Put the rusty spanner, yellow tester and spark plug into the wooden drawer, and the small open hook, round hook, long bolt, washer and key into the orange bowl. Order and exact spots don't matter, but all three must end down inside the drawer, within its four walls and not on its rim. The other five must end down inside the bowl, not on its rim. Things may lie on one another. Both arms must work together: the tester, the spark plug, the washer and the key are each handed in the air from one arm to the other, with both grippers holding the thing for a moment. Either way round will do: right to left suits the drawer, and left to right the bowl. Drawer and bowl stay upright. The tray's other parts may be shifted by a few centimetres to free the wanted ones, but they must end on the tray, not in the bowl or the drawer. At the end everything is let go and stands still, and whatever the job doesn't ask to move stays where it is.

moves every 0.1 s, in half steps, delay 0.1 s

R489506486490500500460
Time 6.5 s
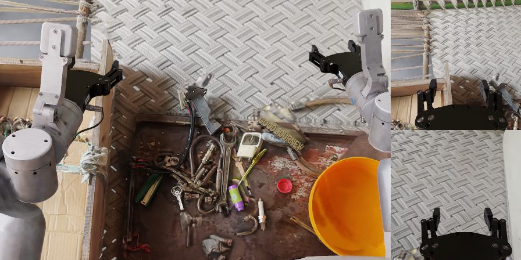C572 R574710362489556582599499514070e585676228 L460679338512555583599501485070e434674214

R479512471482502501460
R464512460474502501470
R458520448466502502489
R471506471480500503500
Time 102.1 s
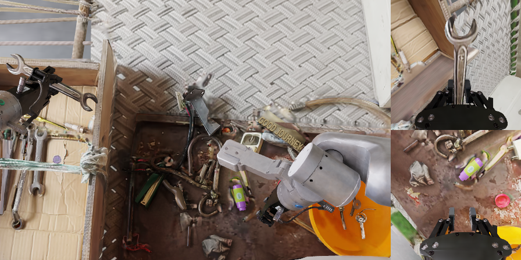C572 R537724280482598497554512583023e621633264 L439694334524576561538435566017e395639221

R464518506506480494500 L443520513496476498490
R456524502504476492500 L439532513492474500490e530548505
R470516499502484494500e446478545 L462522510494484500490e536556502
R470518501504484494500e442468545 L482530511492488496490
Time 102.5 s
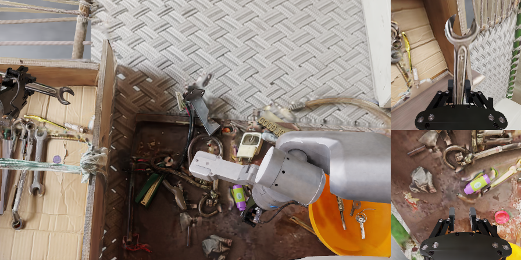C572 R530727281488599497541508591023e610633272 L426699336513578561526438574017e399646219

R468524509506478492500 L476552509484486501490
R470518503504482494500 L482540507488490501490e535540522
R476516503502486494500e445480527 L498540508488494501490e541546524
R474520503502484494500e435472529 L506558506484494499490
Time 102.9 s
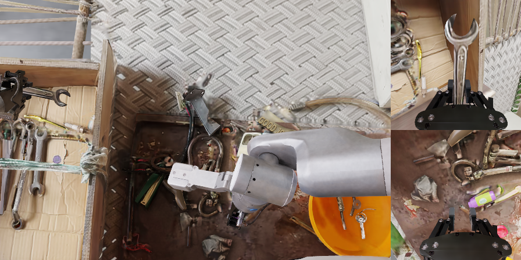C572 R522732280492600497529505596023e597630280 L421708337507584554519446582017e405654223

R470518507504480494500 L506566504480496499490
R472518507506482494500 L506566502480498501490
R474518503504484494500 L508560504482498501490e534520542
R478518499502486494500e445486513 L510552504484498501490e532518539
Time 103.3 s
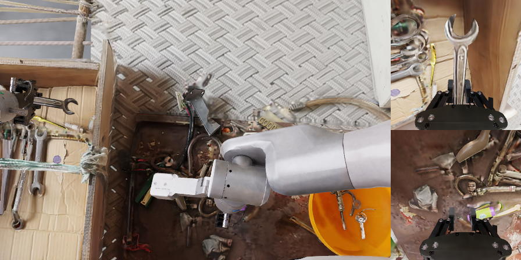C572 R516735281496600499517502599023e585627284 L422722337505591541517459590017e411659231

R482514501502490496500e450482510 L510542504486498499490
R488506509504494498500 L506526504490500500490
R494506506502496498500 L504520504494500500490
R496506504502496498500 L504520504494500500490
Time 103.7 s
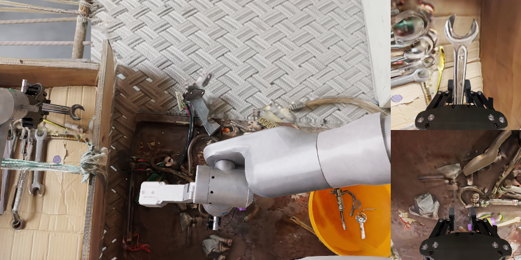C572 R512738281498600499510501599023e577625285 L423731337505594532516467593017e416661236

R496506502502496498500 L504520502494500500490
R496504502 L504514504496500500490
R498504502500498498500 L504512502496500500490
R498504502500496498500e486494503 L504512502496500500490
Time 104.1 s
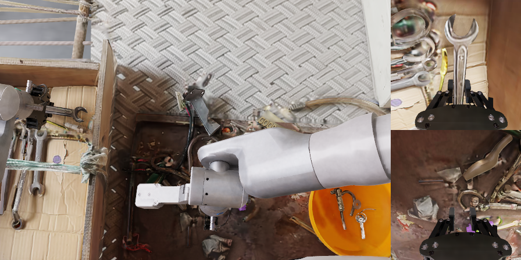C572 R511738281499600500508500600023e575626285 L423734337505596529515471594017e417661239

R498504502 L502512502496500500490
R498502504 L502512502496500500490
R500502504 L502506502
R502502504
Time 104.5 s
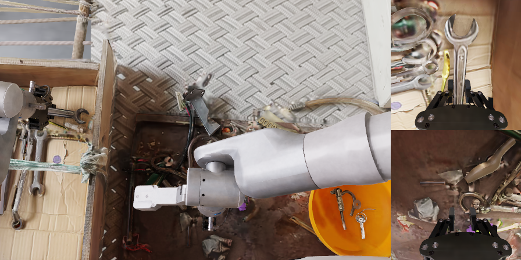C572 R510739281499600500506500600023e573625286 L424737337504596526515474595017e419662241

R502502504
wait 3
R502504500500498498495 L500500500500500500514
R502508498500498498495 L500500500500500500513
R500512496 L500500500500500500511
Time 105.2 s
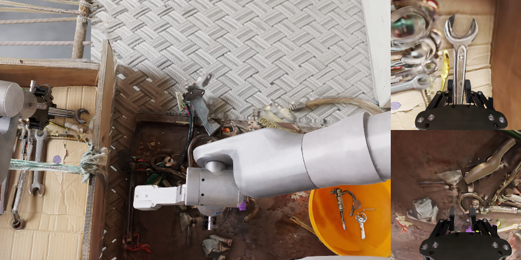C572 R510740281500600500506500600021e572625285 L424737337504597526515474595022e419662241

R500514494
R500512496
R502512500
R502514500
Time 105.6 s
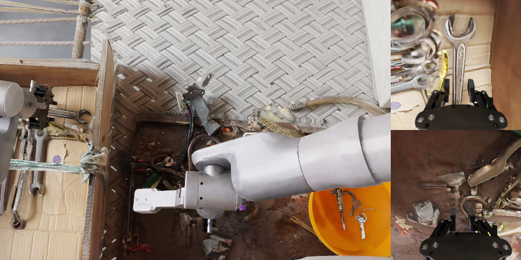C572 R510742280500600500505500600019e571627285 L424737337504597526515474595029e419662241

R502514498
R500514498e504518494
R500514500e504520494
R500512498 Le492492502
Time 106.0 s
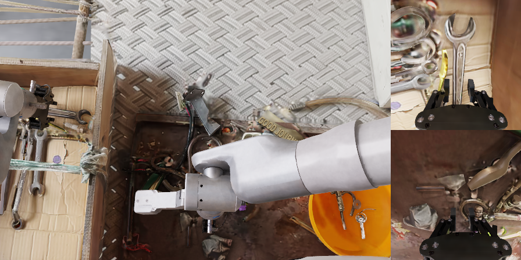C572 R510744280500600500505500600019e571629284 L424737337504597526515474595029e419662241

R502512500 Le492492502
R500514502 L496498500
R502510500
R502506498
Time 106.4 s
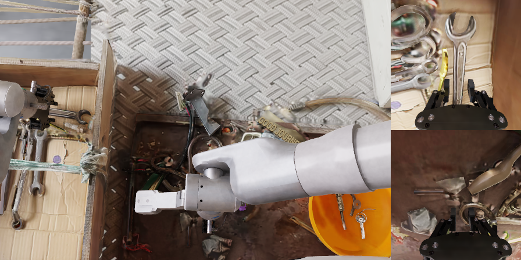C572 R510747280500600500505500600019e571631283 L424738337505597526515474595029e418661242

R500508500
R500508500e506516494
R502506500e506516494
R502506498
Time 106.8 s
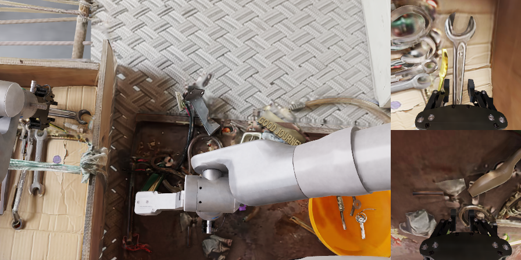C572 R510748280500600500505500600018e571632283 L424737337505597526515474595029e418661242

R500500500
hold
hold
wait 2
R500500500500500500482
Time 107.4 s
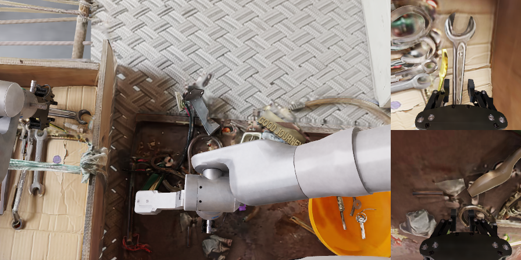C572 R510748281500600500505500600018e571633283 L424737337505597526515474595029e418661242

R500500500500500500482
R502500500500500500490
R502500500500500500490
R500500500500500500490
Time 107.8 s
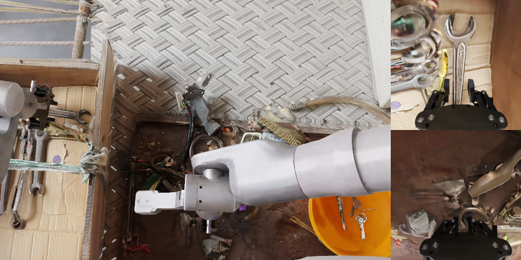C572 R510748281500600500505500600011e571633283 L424737337505597526515474595029e418661242

hold
hold
hold
hold
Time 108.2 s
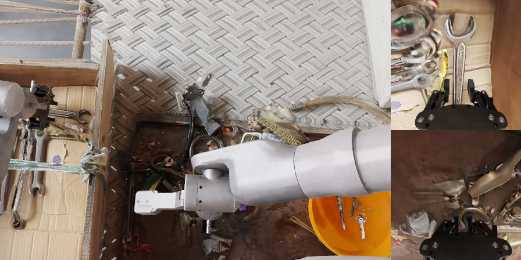C572 R510748280500600500505500600011e571633283 L424737337505597526515474595029e418661242

hold
hold
R500496500492500506490
R500490498485500513490
R498482502481500515490
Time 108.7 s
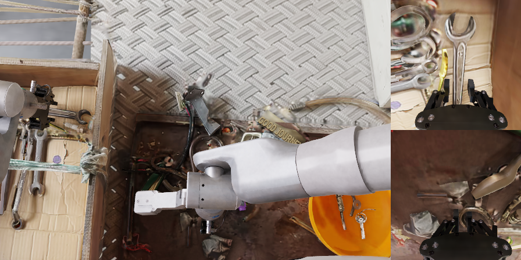C572 R509748279496600495505505600011e572632283 L424737337505597526515474595029e418661242

R490476496477500517490
R488456501485502513490e534486504
R492438502492502506490e538482504
R514436499494514506490 L500492500502502500500
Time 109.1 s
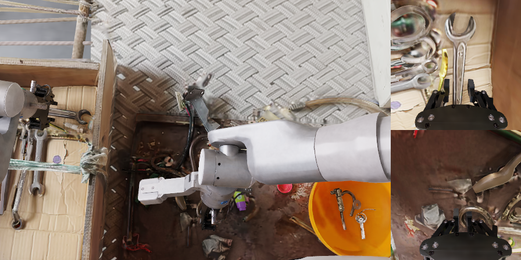C572 R508743278488598483504518598011e577628284 L424737337505597526515474595029e418661242

R542446504498526506490 L500484500504506502500
R540470506500520502490 L498488500504504502500
R540476502498522502490 L498478498508508502500
R552470502498530504490 L500464496510514504500
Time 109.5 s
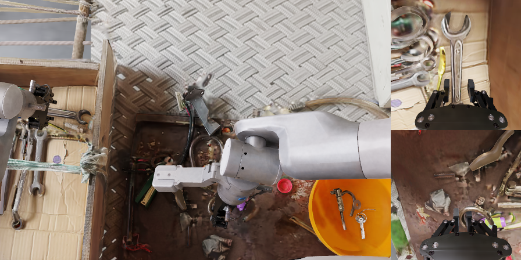C572 R513733278483597482515520597011e590626283 L424735337505596528518472594029e417660240

R550478504498526502490 L498470496508510504500
R548478502498526502490e563482477 L498468496508510502500
R556472501498532504490e573478469 L498460496512514501500
R552478506500524502490 L496468498510512504500
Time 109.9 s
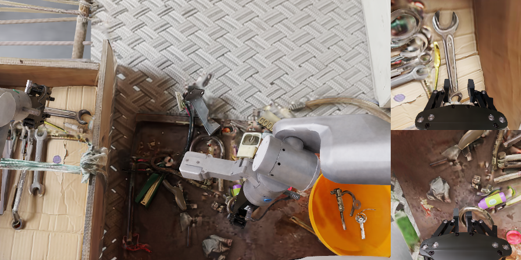C572 R524728279477596485535522591011e606624278 L424728336506594535527465590029e412659235

R550478504500524502490 L498470494508512504500
R556474503498532502490 L500460496512514503500
R550480506500526502490 L496468498510510504500
R548482504500526502490 L498470496508512504500
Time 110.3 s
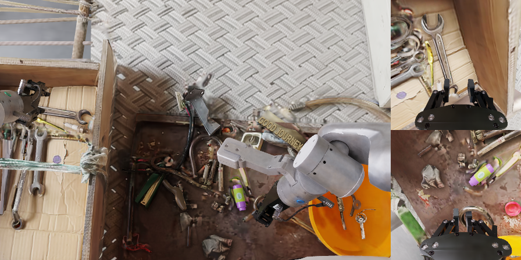C572 R534724279474596489551523583011e618621271 L424721336507591541535459584029e408656231

R560478501498532504490 L500460496510516504500
R550484504500526502490 L496468496508510504500e495498480
R552486502500526502490 L496470496508510504500e497502478
R560484499498532504490 L502462496512514501500
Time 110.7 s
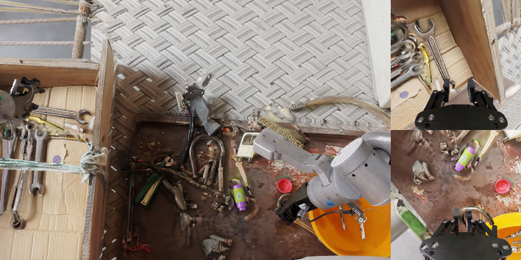C572 R545720279470595495566525571011e630618260 L424713336509588547544454578029e405653226

R554488501498526500490 L498468498510510502500
R554490499498526500490 L496470494508510504500
R562490497500532504490e540490422 L500462496512516503500
R554494499500526502490e533494432 L496468496508512504500e499500482
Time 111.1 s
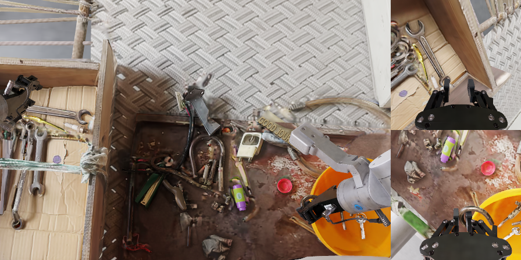C572 R556718279468595500579527556011e638615249 L425706335513584553551449569029e403651222

R552496496498526502490 L496472494506510504500e503506484
R562492495498532502490 L504464498512512501500
R556496495498526502490 L498470498510510504500
R554500495498526500490 L496482496504506504500
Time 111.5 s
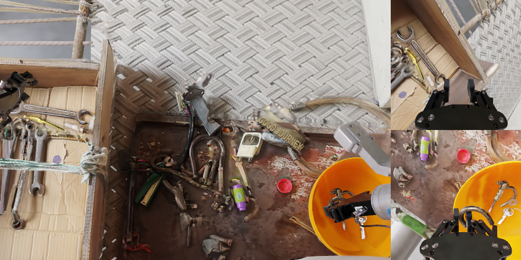C572 R568717279467594506588528539011e644612235 L425699335516580557558445561029e402650219

R564506495498532500490 L498484498504506502500
R546506494498522500490 L500488498e506508494
R532528493496516494490 L498496498e510514496
R528550495493518488490
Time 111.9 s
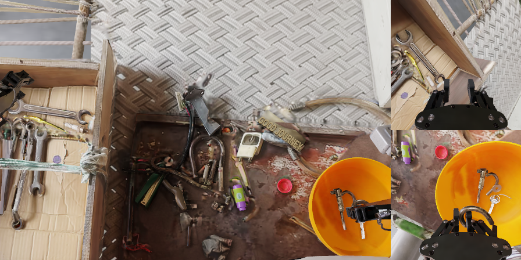C572 R578718279469595511593528523011e645611227 L424696334517579559560445557029e401650217

R518568491491512484490
R502566490491504486490
R494558490493502488490
R498548492496502490490
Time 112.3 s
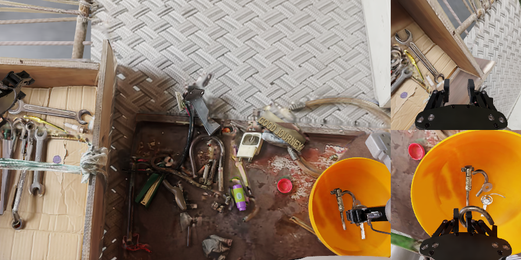C572 R581730278480598509597519514011e643615235 L424696334517579559560445557029e402651217

R498528494496500494490 Le510512500
R498522496496500494490 Le510514500
R498524498496500494490e491522512
R496524496e492522510
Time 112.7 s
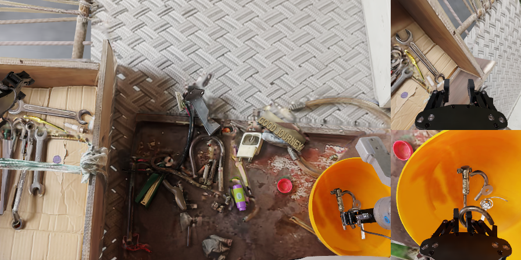C572 R581737277485599506598514513011e641618240 L424697334517579559560445557029e403652217

R496520496498502496490
R498516498
R496514496498500498490
R498516496498500496490
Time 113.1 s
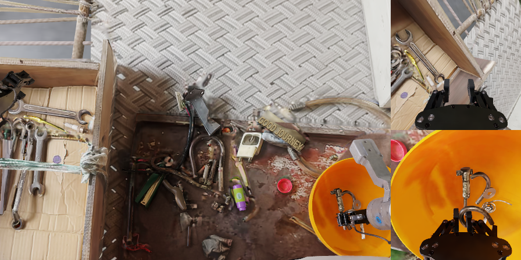C572 R581741277487599505598512513011e639622242 L424696334517579559560445557029e404652217

R498516498
R498510498 Le510510500
R500504498 Le510510500
hold
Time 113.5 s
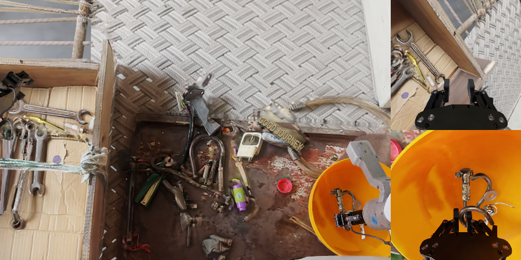C572 R581743277489599504599511513011e638623244 L424697334516579559560445557029e404653217

hold
hold
hold
R500500500500500498514
R500500500500500498514
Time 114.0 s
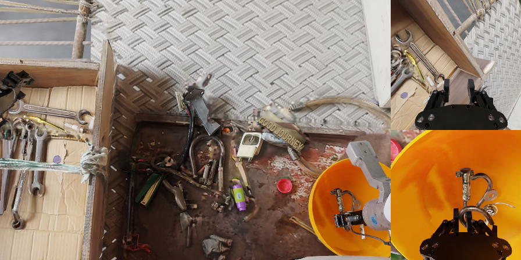C572 R581743277489599504599511512011e638623244 L424696334517579559560445557029e405654217

R498500500500500500511
hold
hold
hold
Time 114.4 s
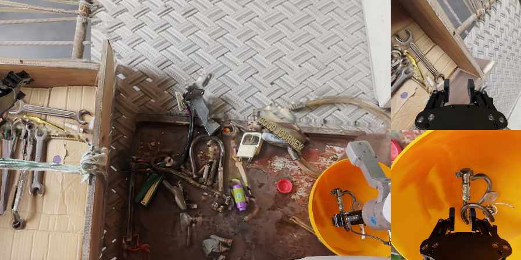C572 R581743277489599504599510513023e639623244 L424696334517579559560445557029e405654217

hold
R502470508502500508500
R505442518505498514500
R516410537511498520500
R516390545513498525500
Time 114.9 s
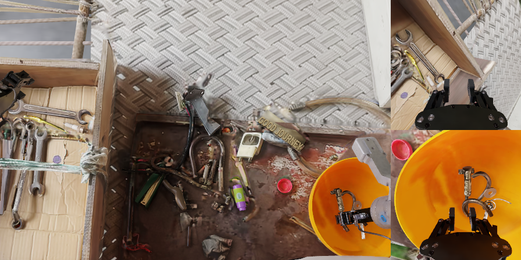C572 R581738277484599505598515514023e641620241 L424696334517579559560445557029e405654217

R520400543513502521500
R518420537511502516500
R511456520506500508500
R507484512
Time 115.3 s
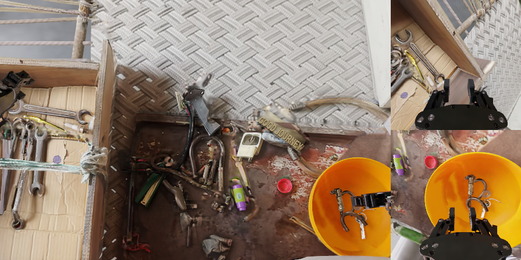C572 R583718284468594511594530516023e646611227 L424696334517579559560445557029e405654217

R500496502
R500498502
R502498504
R502498504
R502498504
R502498504
R502498504
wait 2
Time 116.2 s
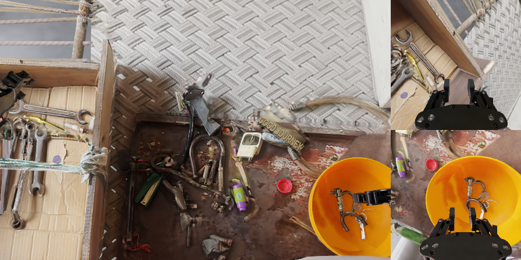C572 R583717285467594512594530517023e646610226 L424696334517579559560445557029e405654217

hold
hold
hold
hold
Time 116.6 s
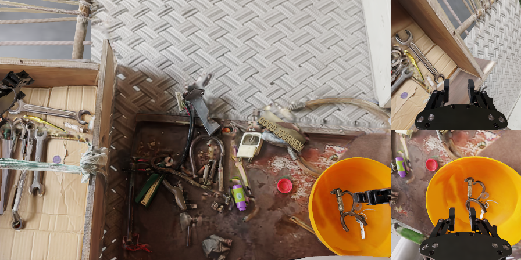C572 R583717285467594513594530517023e646610226 L424696334517579559560445557029e405654217

hold
hold
hold
hold
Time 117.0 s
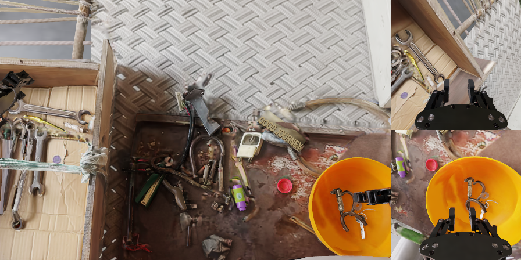C572 R583717285468594513594530517023e646610226 L424696334517579559560445557029e405654217

hold
hold
hold
hold
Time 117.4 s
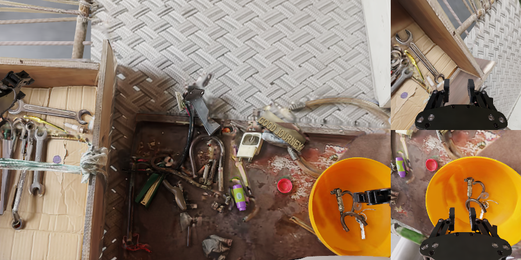C572 R583717285468594513594530517023e646610226 L424696334517579559560445557029e405654217

done
